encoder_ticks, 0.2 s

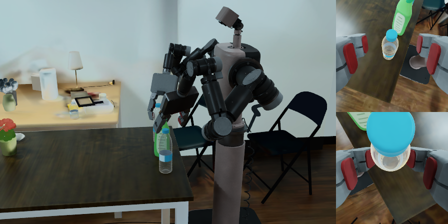R joints -45 74 -152 131 47 -104 -153, 377 -163 138, 20 35 -91, 86 -50 0, 57. L joints -138 -62 107 -127 -85 110 -4, 359 219 257, 14 -61 -78, -94 -32 8, 106. Camera 532 1773 896, -10 -93 -34, -99 11 0
1539,2885,321,3534,2582,870,305,57,481,1346,3265,603,1077,3296,2004,106

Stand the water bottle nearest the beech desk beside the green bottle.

1534,2886,319,3533,2575,871,301,57,481,1346,3265,603,1077,3296,2004,106
